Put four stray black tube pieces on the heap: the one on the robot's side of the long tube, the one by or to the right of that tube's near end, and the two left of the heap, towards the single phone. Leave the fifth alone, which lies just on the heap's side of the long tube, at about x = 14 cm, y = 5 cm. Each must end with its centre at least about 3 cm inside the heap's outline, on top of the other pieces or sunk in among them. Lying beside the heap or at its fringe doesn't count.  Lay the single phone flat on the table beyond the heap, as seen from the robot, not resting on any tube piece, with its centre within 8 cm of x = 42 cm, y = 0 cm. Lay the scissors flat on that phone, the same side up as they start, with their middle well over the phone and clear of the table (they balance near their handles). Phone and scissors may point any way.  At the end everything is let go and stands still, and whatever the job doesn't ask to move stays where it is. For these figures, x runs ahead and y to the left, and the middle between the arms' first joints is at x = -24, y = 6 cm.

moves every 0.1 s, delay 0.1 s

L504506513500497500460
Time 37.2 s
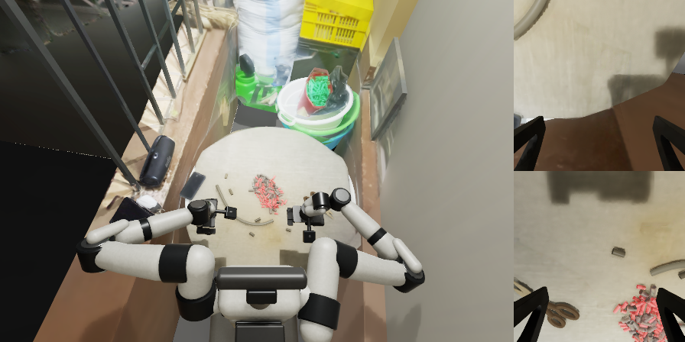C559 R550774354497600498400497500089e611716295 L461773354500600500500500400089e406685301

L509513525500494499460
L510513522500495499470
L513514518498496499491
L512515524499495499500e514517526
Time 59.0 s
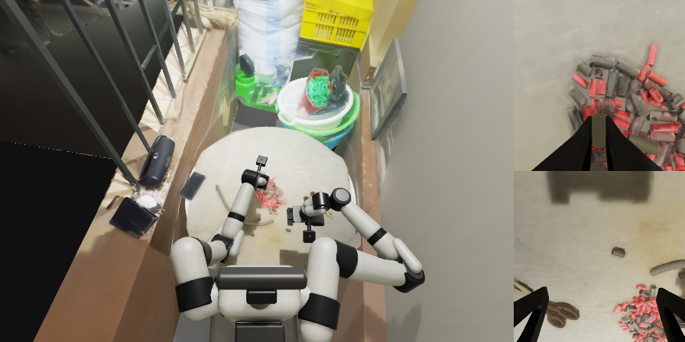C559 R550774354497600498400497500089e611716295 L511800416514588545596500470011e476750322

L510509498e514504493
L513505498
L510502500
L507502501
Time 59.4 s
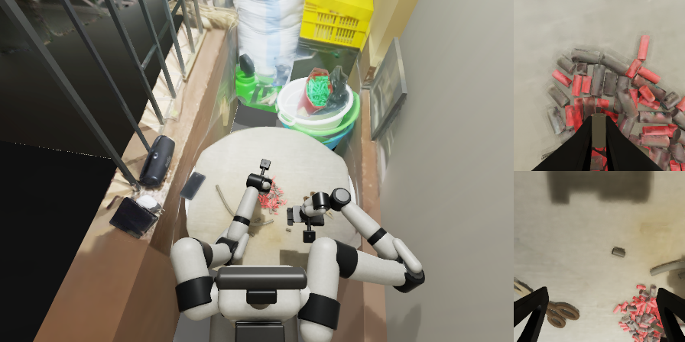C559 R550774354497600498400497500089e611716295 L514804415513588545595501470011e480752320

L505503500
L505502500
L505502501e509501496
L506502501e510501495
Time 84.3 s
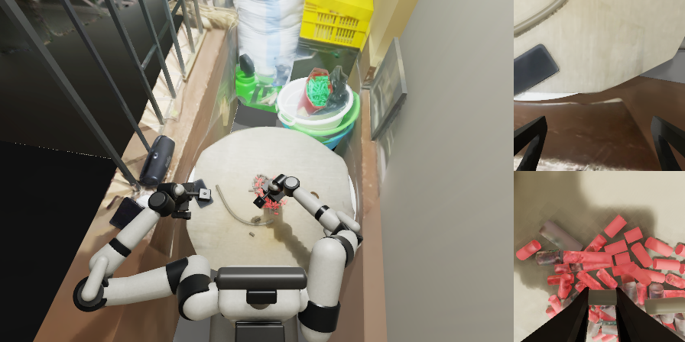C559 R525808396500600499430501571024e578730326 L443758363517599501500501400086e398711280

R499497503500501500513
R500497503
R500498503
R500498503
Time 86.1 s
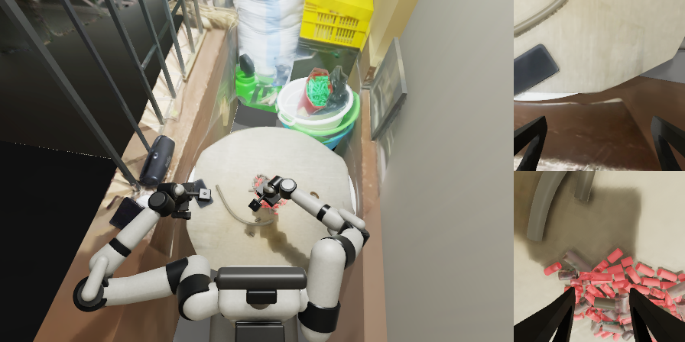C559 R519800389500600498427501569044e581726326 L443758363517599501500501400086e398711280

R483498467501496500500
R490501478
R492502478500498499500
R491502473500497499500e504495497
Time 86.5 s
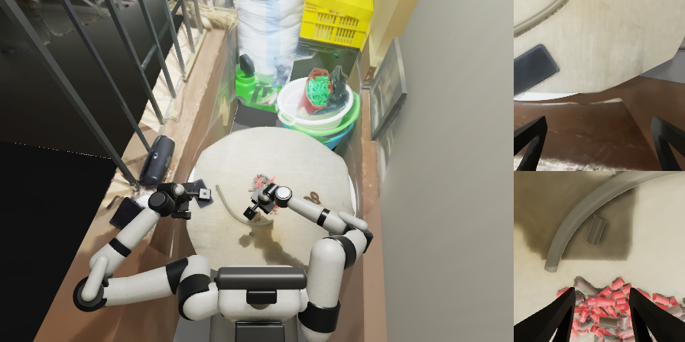C559 R514798380499600500426499567044e584725324 L443758363517599501500501400086e398711280

R483502463499495500500e503495498
R483500467500496500500
R485496476502497501500
R487498478502497500500
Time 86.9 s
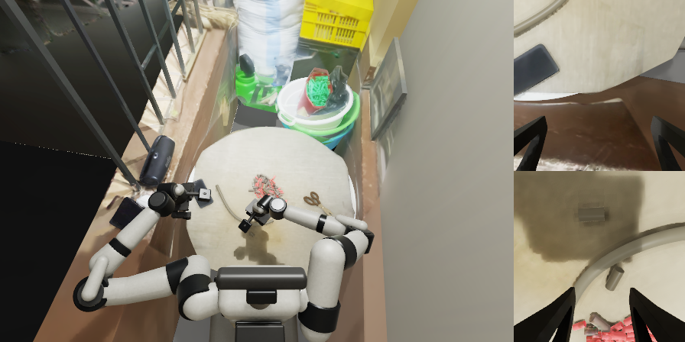C559 R508799367500600499423501563044e585724323 L443758363517599501500501400086e398711280

R492501482
R494505488501498500500
R495508489e497499502
R494510487499498500500e497499502
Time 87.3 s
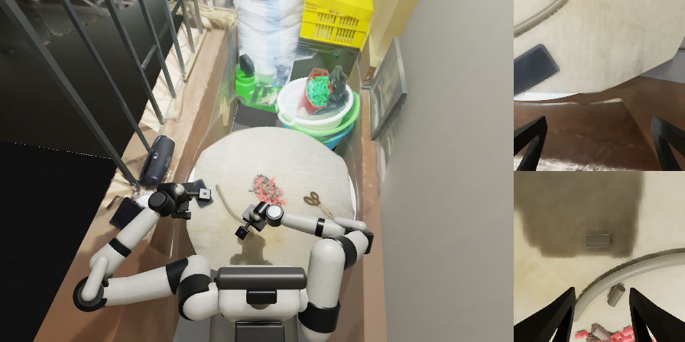C559 R505800361500600500421500562044e584725322 L443758363517599501500501400086e398711280

R494508492500498500500
R496503500
R497504498501499501500
R498505496
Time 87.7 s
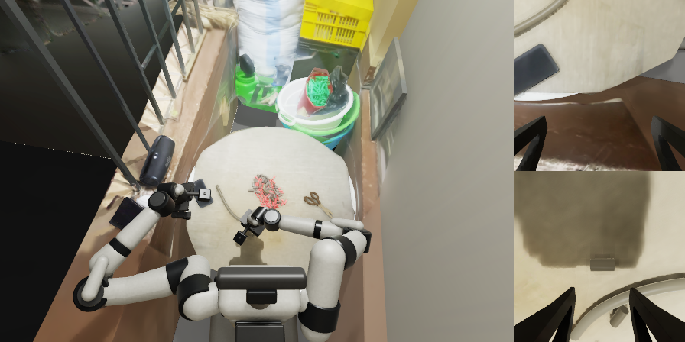C559 R503803357500600499420501560044e583725323 L443758363517599501500501400086e398711280

R498505497
R497505495
R496505494500498500500
R497505495
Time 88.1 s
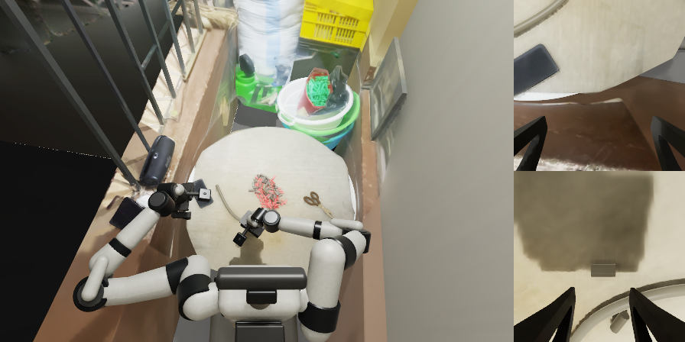C559 R503804356500600500420501559044e583726323 L443758363517599501500501400086e398711280

R498504497
R499503498e499498501
R499502499e500497501
hold
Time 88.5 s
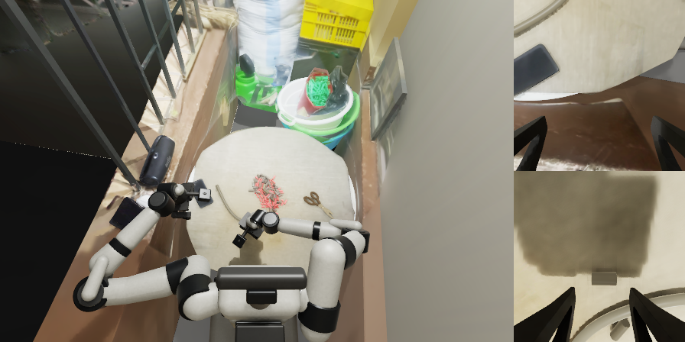C559 R502805355501600499419501559044e582726323 L443758363517599501500501400086e398711280

R499499502
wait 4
R499503501
R498507501
R498508500
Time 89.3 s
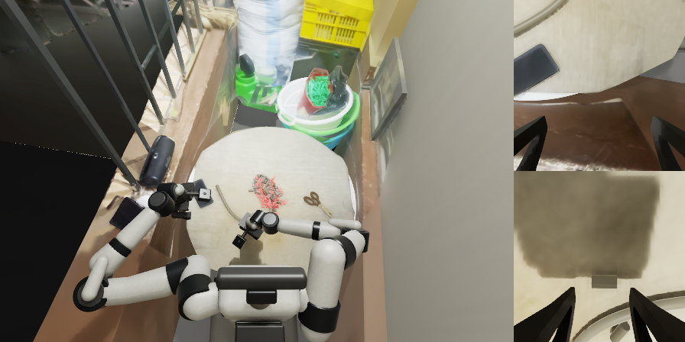C559 R502806355501600500419501559044e582726323 L443758363517599501500501400086e398711280

R498507498
R498506498
R499505498
R499505498
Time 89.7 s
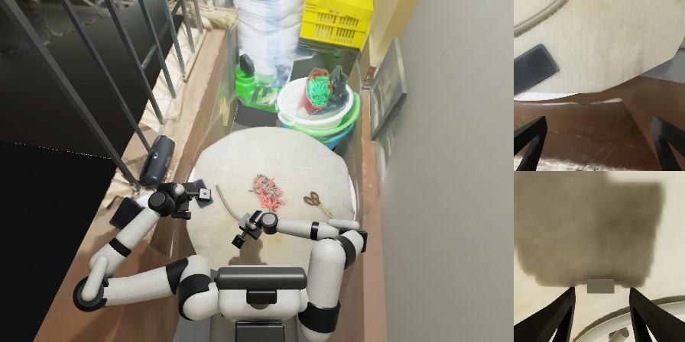C559 R502808356501600500419501559044e581727323 L443758363517599501500501400086e398711280

R499506497
R499507497
R499505497
R499503497
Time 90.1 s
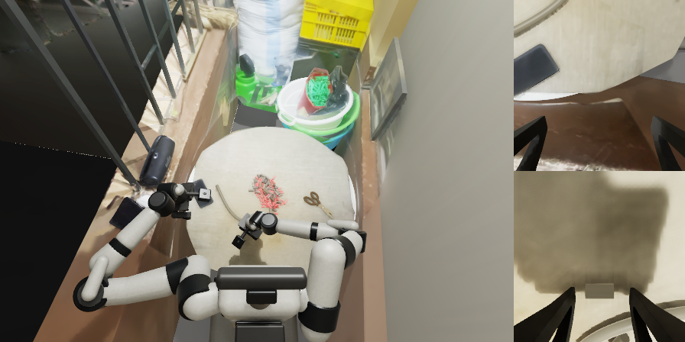C559 R502810356501600500419500559044e581728323 L443758363517599501500501400086e398711280

R499502497500499501495
R499502498500499501495
R500502497500499500494
R500501497500499500494
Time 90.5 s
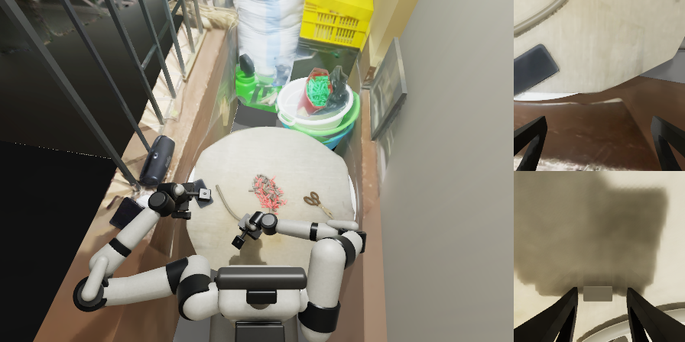C559 R501810356500600500419500559039e581728323 L443758363517599501500501400086e398711280

R501501498499499500494
R500501498499500500494
R500500499500500500494
R500500500500500500494
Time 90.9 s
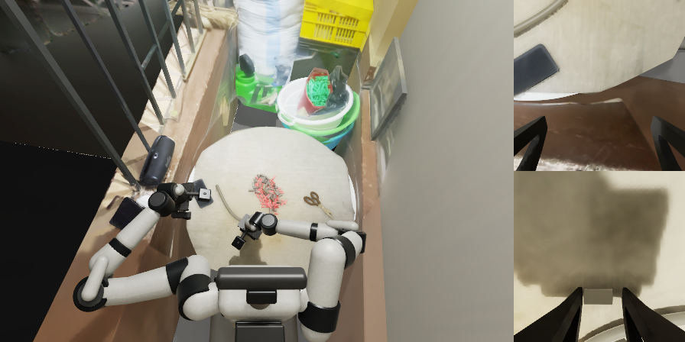C559 R501810355499600500418500558031e581728323 L443758363517599501500501400086e398711280

R501500500500500500494
R501500500500500500494
R501500500500500500494
R501500500500500500494
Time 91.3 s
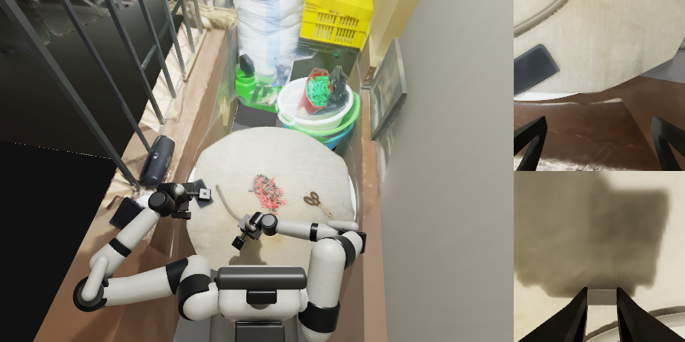C559 R501810355500600500419500558022e581728323 L443758363517599501500501400086e398711280

R500500500500500500494
R500500500500500500495
R500500500500500500495
R500500500500500500507
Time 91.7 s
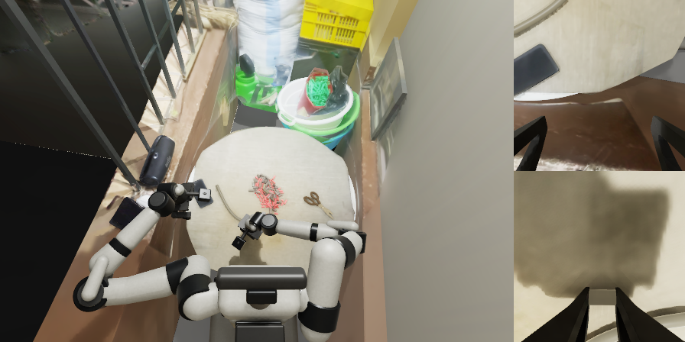C559 R501810355500600500419500558020e581728323 L443758363517599501500501400086e398711280

hold
hold
hold
R500488500
R500476500
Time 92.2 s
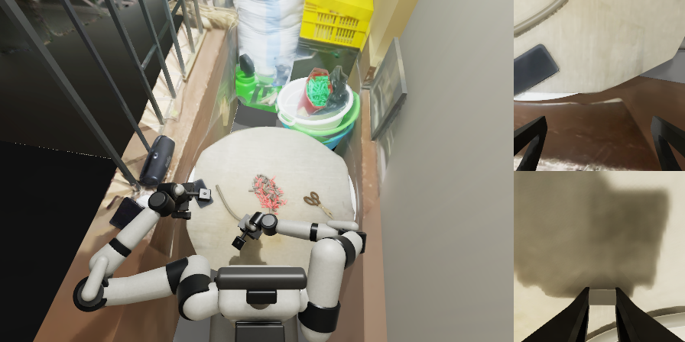C559 R501810355499600500419500558020e581728323 L443758363517599501500501400086e398711280

R504470510500504500500
R509472520501507499500
R516483530501508499500
R516492532500506500500
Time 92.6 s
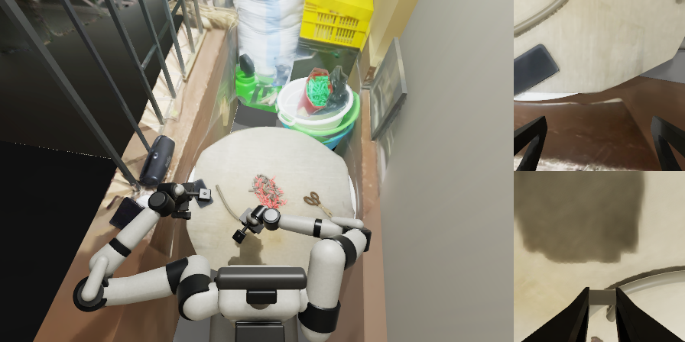C559 R503800360499600500422499563020e583724324 L443758363517599501500501400086e398711280

R517498531500505500500
R518500531500506499500
R516499532500506500500
R515498533500505500500
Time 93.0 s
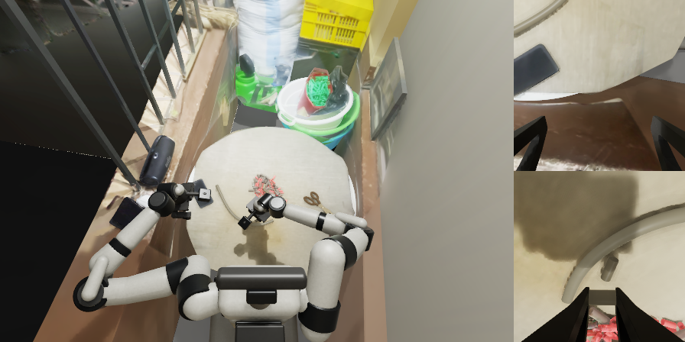C559 R511799372500600500428500570020e584722325 L443758363517599501500501400086e398711280

R512498532500504500500
R511498532500505501500
R511498531500505501500
R512498532500505501500
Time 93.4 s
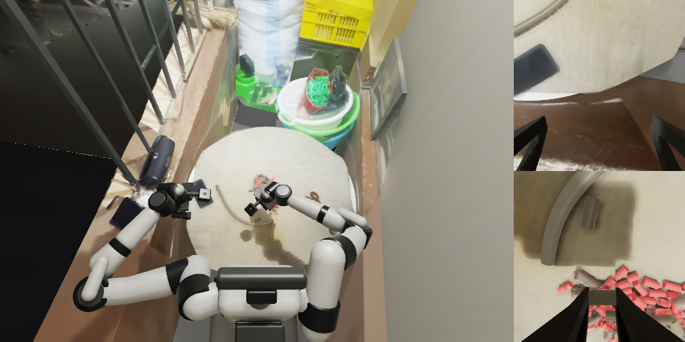C559 R518800385501600500434501575020e582722327 L443758363517599501500501400086e398711280

R510500530500504501500
R509499528501504500500
R504498519
R500503514501502501500
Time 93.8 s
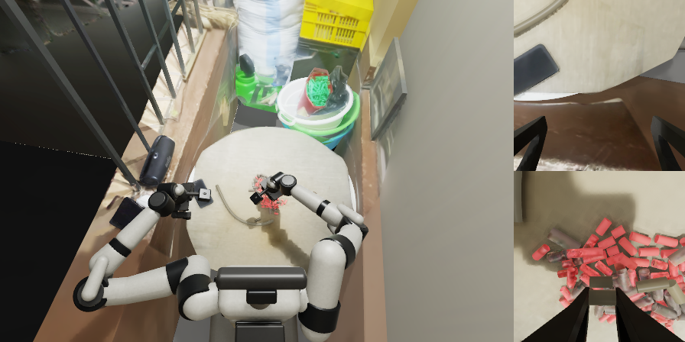C559 R523800396501600499439501579020e579722329 L443758363517599501500501400086e398711280

R500508512
R501510510500502501500
R499510507
R498509505500501500500
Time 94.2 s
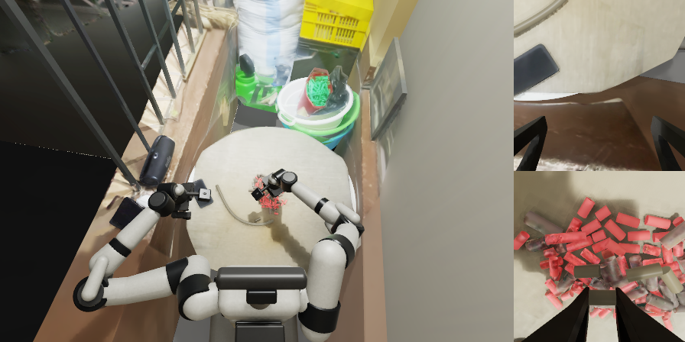C559 R525802400501600500442501581020e577723330 L443758363517599501500501400086e398711280

R498506504
R498505504500501501500
R499504504
R499505503
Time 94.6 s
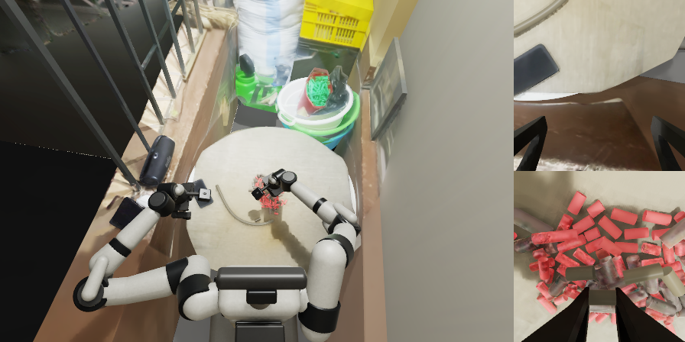C559 R526805402501600499443501582020e575724331 L443758363517599501500501400086e398711280

R497505503501501501500
R498505503
R498503502
R499502502500500500520e497498503
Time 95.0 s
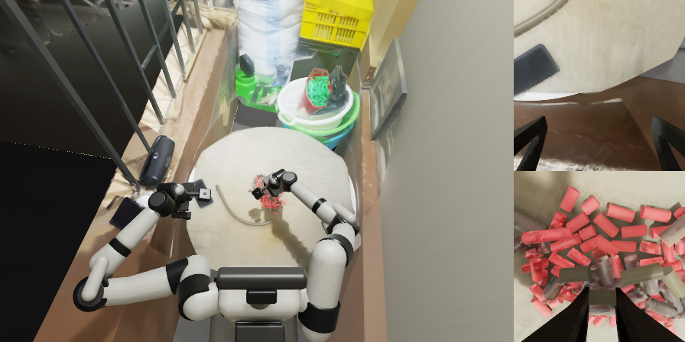C559 R526806403500600500444500583020e574725331 L443758363517599501500501400086e398711280

R498500502500500500520
R497499501500500500514
R496499500
R496499500
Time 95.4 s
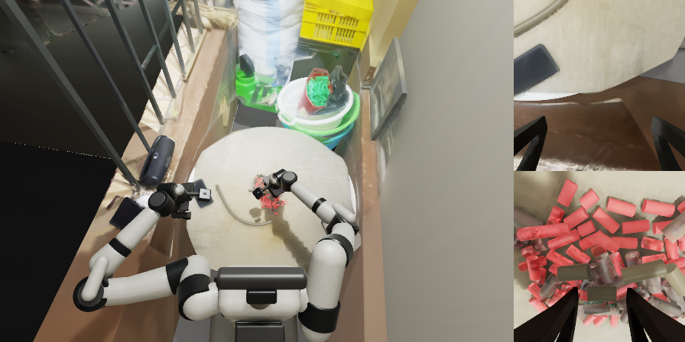C559 R526807403501600500444500583039e574725331 L443758363517599501500501400086e398711280

R497499500
hold
hold
hold
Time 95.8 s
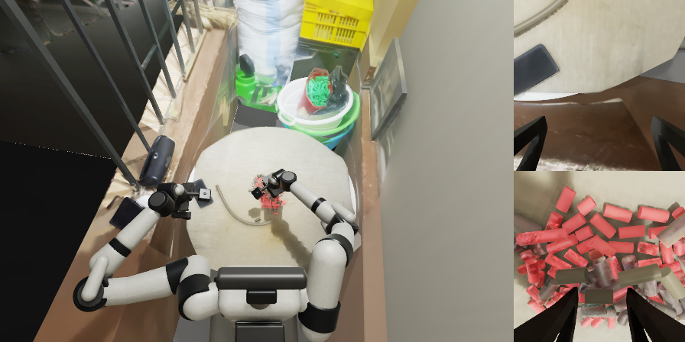C559 R525807403500600500444500583039e573724332 L443758363517599501500501400086e398711280

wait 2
R500497500
R500494500
R501488501
R500483500
R488483499499507502540
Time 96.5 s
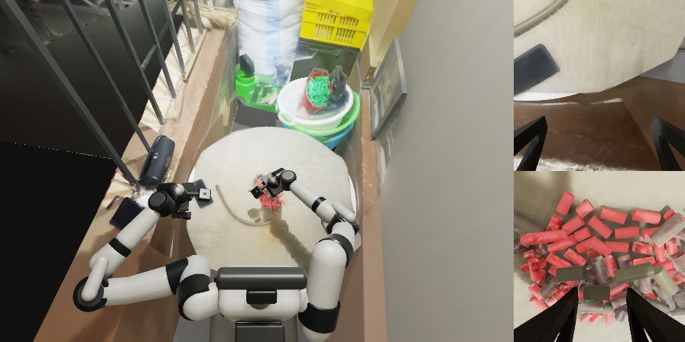C559 R524804403499600500444500583039e574724332 L443758363517599501500501400086e398711280

R474485497497514504540
R476491497498510504534
R469495496499507505515
R467500495498510505506
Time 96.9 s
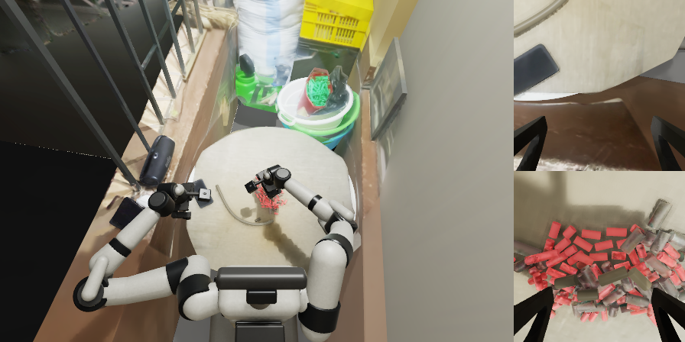C559 R517798403496600499457499590082e571724333 L443758363517599501500501400086e398711280

R461503493497511505500
R456501493497511506500
R460501494498512506500
R465502494498511505500
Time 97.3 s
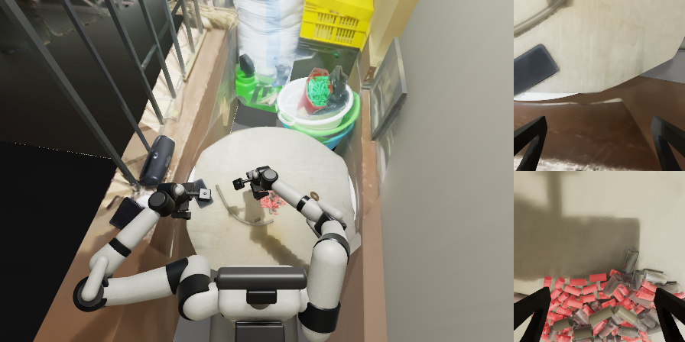C559 R503798402489599497472500596085e564727334 L443758363517599501500501400086e398711280

R465502496499512505500
R463501498500514506500
R469501498500511506500
R468502497500512506500
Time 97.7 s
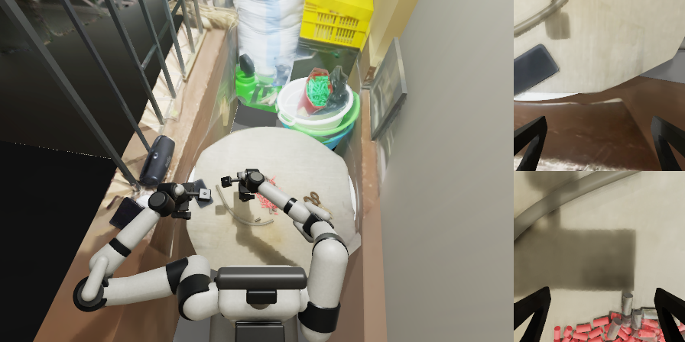C559 R491798400483598498488500599085e556731335 L443758363517599501500501400086e398711280

R467502498500515506500
R473502496500511505500
R470500496501511505500
R468500499501516506500
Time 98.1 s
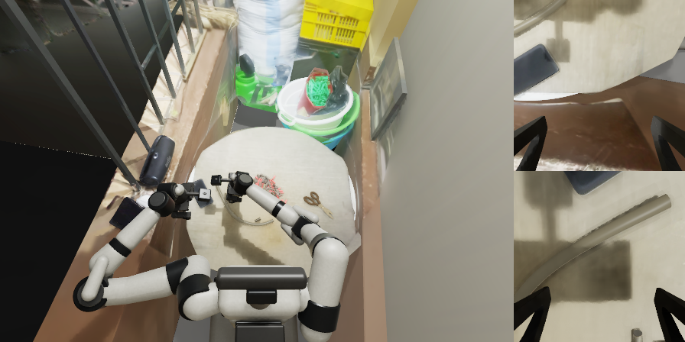C559 R478798398475597500504501600085e547734334 L443758363517599501500501400086e398711280

R476502497500511505500
R474501496501510506500
R475501500502516505500
R469503496501518507500
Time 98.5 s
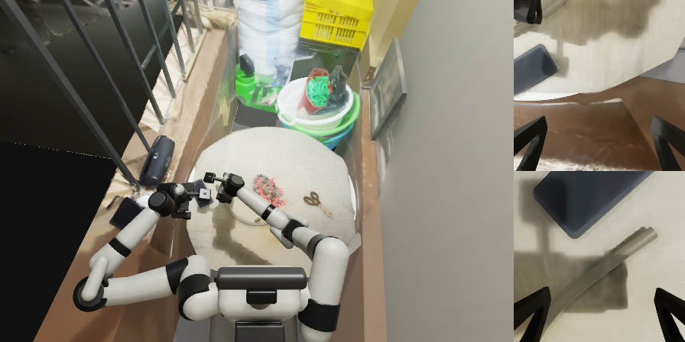C559 R468798399469595509525499597085e537738331 L443758363517599501500501400086e398711280

R465500494502517508500
R471501497503519508500
R475504496502519507500
R478506495502518507500
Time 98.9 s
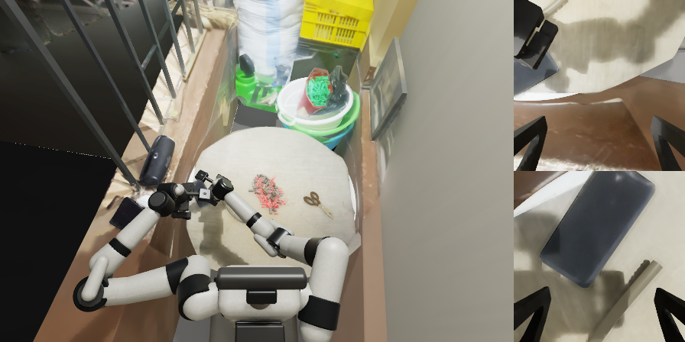C559 R456797398463590522548499588085e524743324 L443758363517599501500501400086e398711280

R480507496503517506500
R488506497502511504500
R490507498502511504500
R493507501503513504500
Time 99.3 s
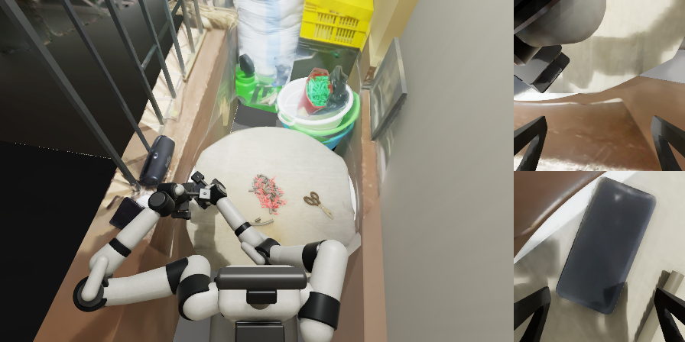C559 R449799397463587533565499576085e515747316 L443758363517599501500501400086e398711280

R492508497502511504500e490504488
R496510497502511503500e495504490
R499509500503511503500
R499510498502510503500
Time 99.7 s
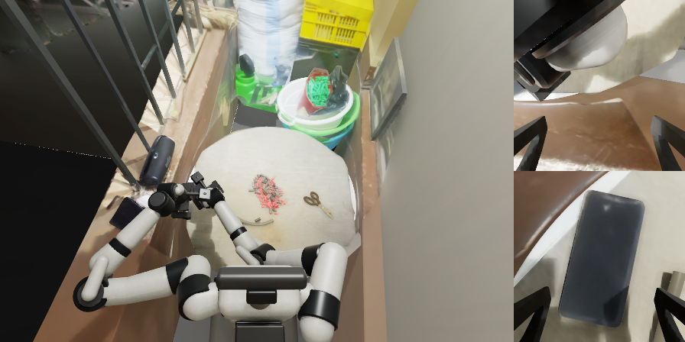C559 R447800398465583543576498565085e510748312 L443758363517599501500501400086e398711280

R498508497501508503500
R499507499502510503500
R500507500504513504500e495504490
R500508498503513504500e497504491
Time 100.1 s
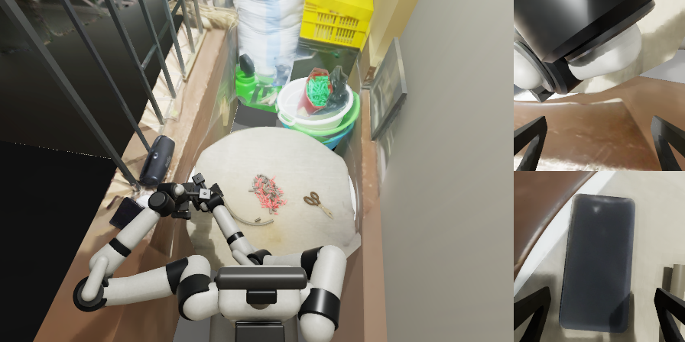C559 R447802398468581549583498556085e508749308 L443758363517599501500501400086e398711280

R502507498501507501500
R502508497
R501502499
R502501500
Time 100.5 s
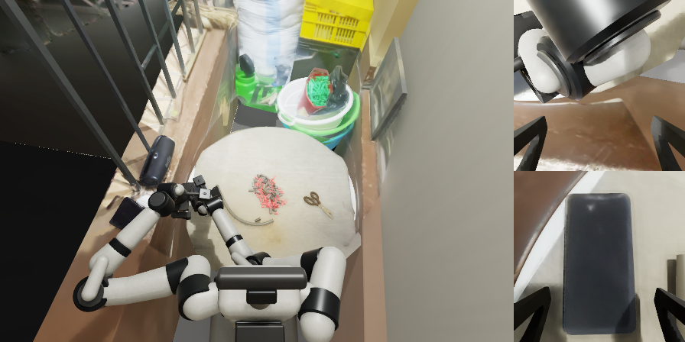C559 R446804397471579555588499547085e507749306 L443758363517599501500501400086e398711280

R502502500
R502503500
R502502500
hold
hold
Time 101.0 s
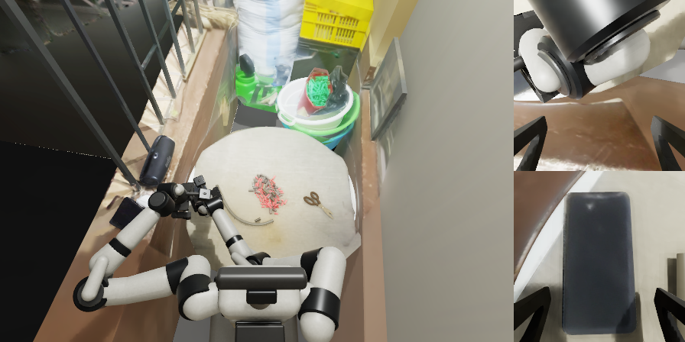C559 R446804397471579554588500547085e507749306 L443758363517599501500501400086e398711280

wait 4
R499502499500499500500
R497504497500498500500
R497508497
R499510497
R499510497
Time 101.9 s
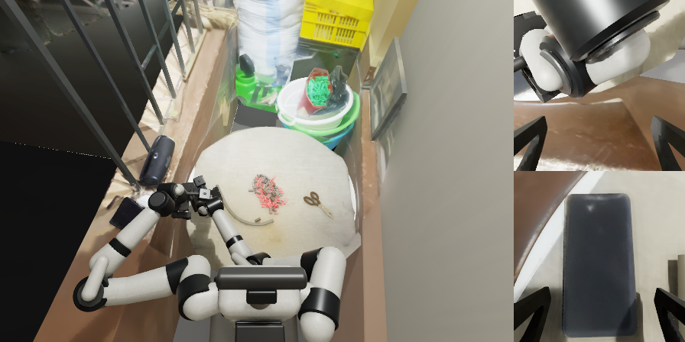C559 R446805397471578555588500547085e507750306 L443758363517599501500501400086e398711280

R499507498
R498506499
R499505500
R499506499
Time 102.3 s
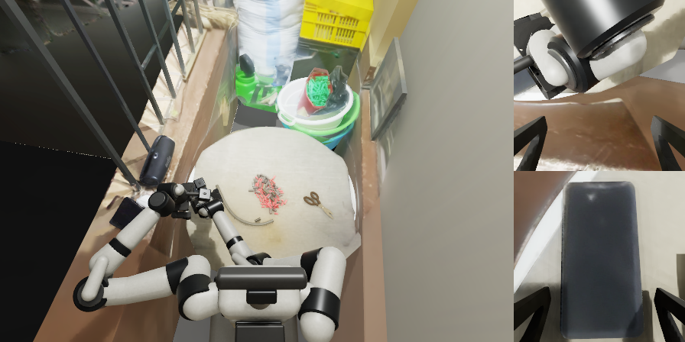C559 R446808396471579554588500547085e507750306 L443758363517599501500501400086e398711280

R499504501
R499503500
hold
Re504500504
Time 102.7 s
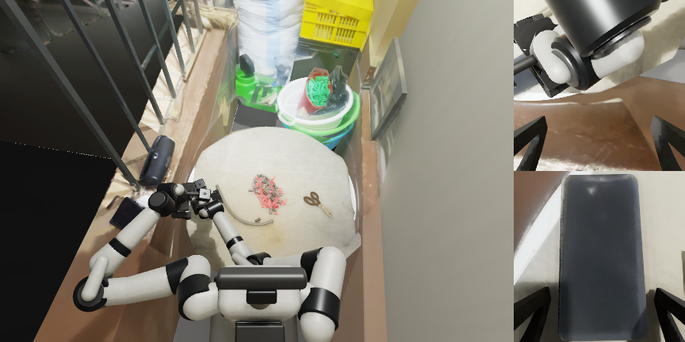C559 R446810396471579554588500547085e507750307 L443758363517599501500501400086e398711280

Re504500504
R500500501500499499460
R500501499500499500460
R500500499500499500472
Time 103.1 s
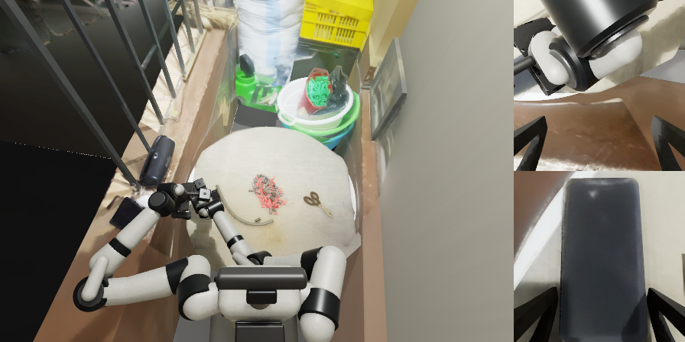C559 R446809397470579554588501548071e508750308 L443758363517599501500501400086e398711280

R500501499500500500476
R501501499500500500476
R500500499500500500476
hold
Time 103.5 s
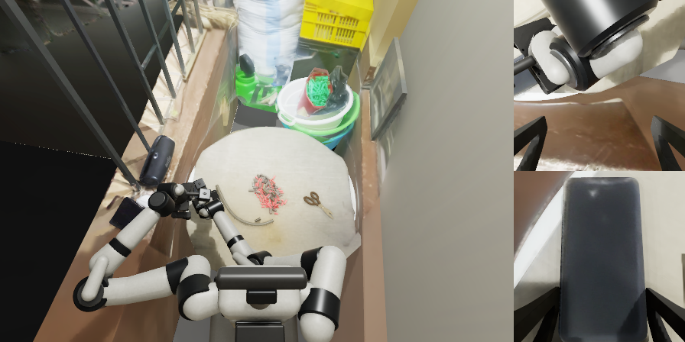C559 R446809397470578554588500548068e508750308 L443758363517599501500501400086e398711280

hold
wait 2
R500489500
R500477500
R508469506500499501490
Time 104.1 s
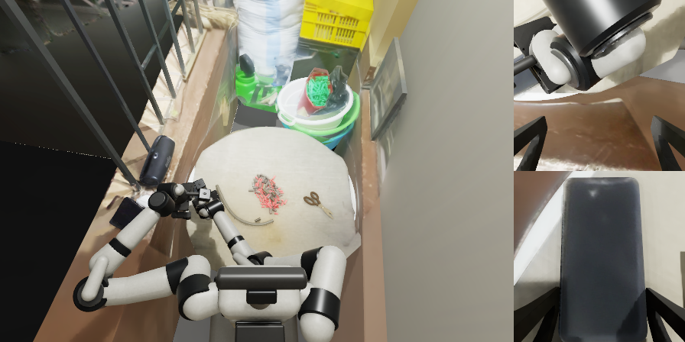C559 R446808396471579554587499548068e509750307 L443758363517599501500501400086e398711280

R516467512
R527479516501498501490
R530489517501497501490
R532493518
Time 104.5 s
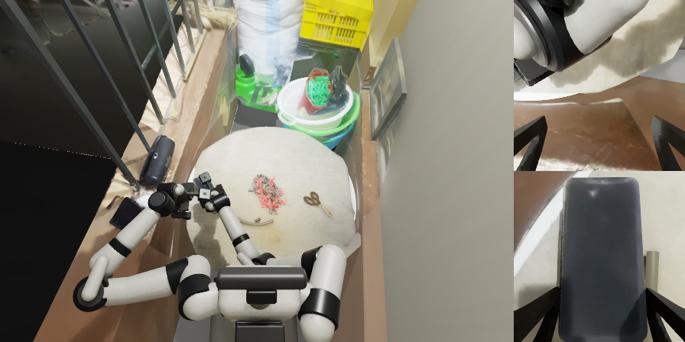C559 R452800398470579553587500549068e512752306 L443758363517599501500501400086e398711280

R534494519501499500490
R532493518
R532492519502498500490
R533494519e526502512
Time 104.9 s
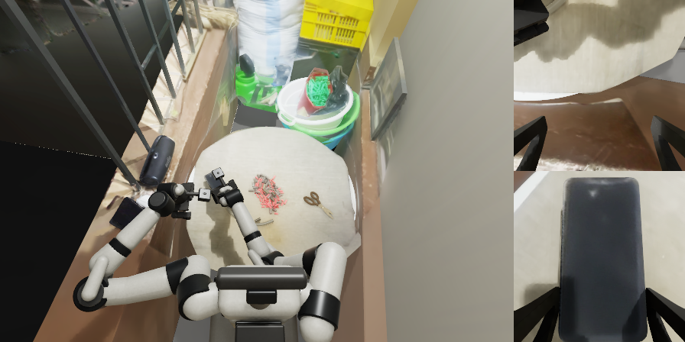C559 R467800405468579552585500552068e521755309 L443758363517599501500501400086e398711280

R533494519501498501490
R534493519
R533492519502498500490
R531493518
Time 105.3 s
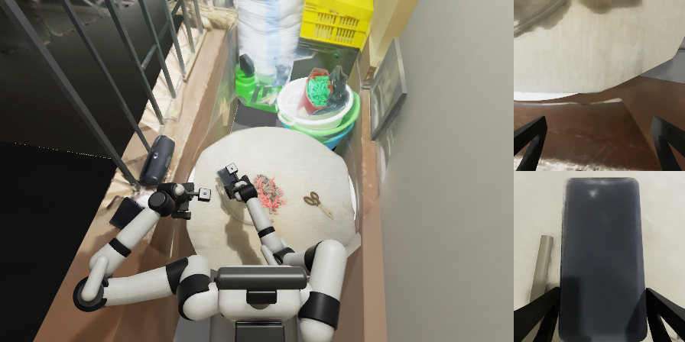C559 R481800411467579551584500554068e531756313 L443758363517599501500501400086e398711280

R531492519501498501490
R532492520
R531490520502497501490
R531491520503497501490
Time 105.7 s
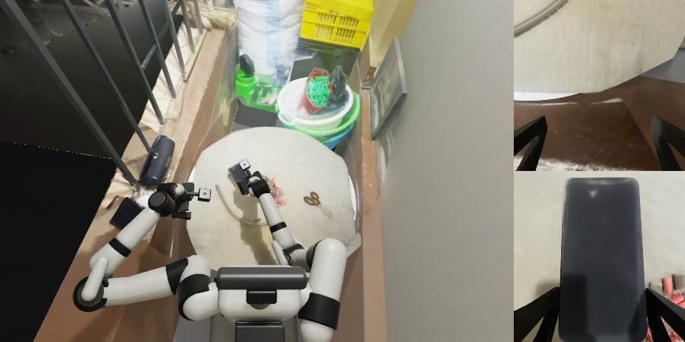C559 R493801415466580549583501555068e539756315 L443758363517599501500501400086e398711280

R531491520503498500490
R531492519502498500490
R529493518
R532494519501498501490
